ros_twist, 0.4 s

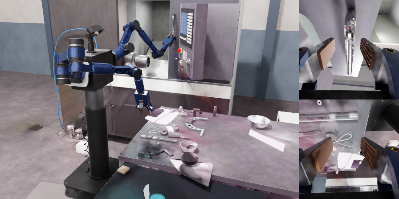R 417 -150 201, -1 42 -91, -100 -1 0, 47. L 251 1055 563, 7 91 41, -100 7 1, 43. Camera 981 -1614 866, -32 88 -34, 94 34 0

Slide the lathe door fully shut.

right_twist: {linear: {x: 0.000, y: 0.000, z: 0.000}, angular: {x: 0.00, y: 0.00, z: 0.00}}
right_gripper: {position: 0.048}
left_twist: {linear: {x: -0.061, y: 0.044, z: 0.028}, angular: {x: 0.00, y: 0.00, z: 0.00}}
left_gripper: {position: 0.045}
